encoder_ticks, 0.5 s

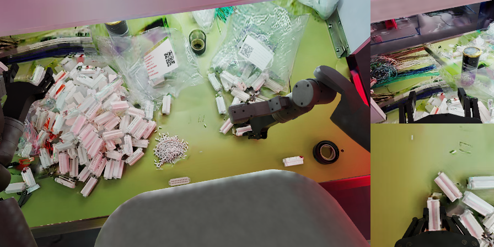R joints 15 51 -44 -100 -8 21 62, 305 -167 24, -3 44 -90, 100 5 0, 19. L joints 17 17 -23 -112 -13 22 -32, 475 338 219, 94 -24 -24, -26 -97 -5, 72. Camera 117 33 889, 26 -4 -97, -15 -99 0
2217,2630,1553,915,1962,2290,2757,19,2243,2243,1787,772,1902,2299,1689,72

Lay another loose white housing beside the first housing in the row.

2062,2827,1632,722,2085,2313,2653,0,2243,2243,1787,772,1902,2299,1689,72
